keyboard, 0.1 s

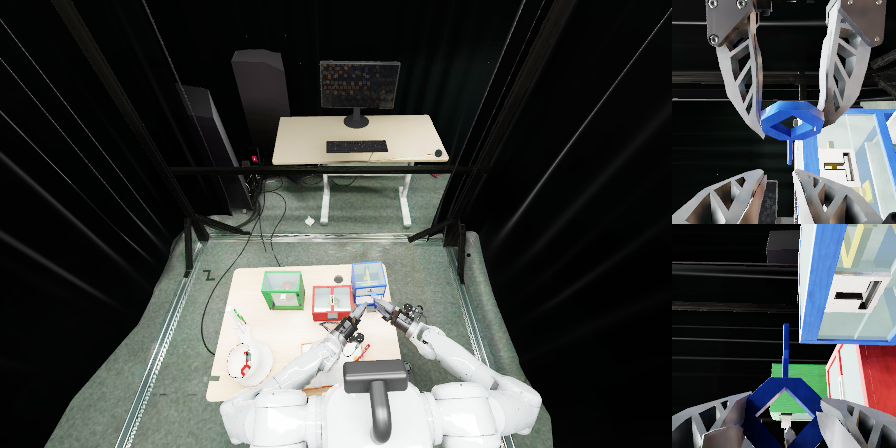R 153 1098 479, -78 0 63, -1 100 0, 40. L 106 1090 471, 65 0 76, 0 100 1, 15. Camera 1274, -1 77 64, 100 1 0

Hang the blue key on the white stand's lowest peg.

R> f2 w1 x40 L> x1
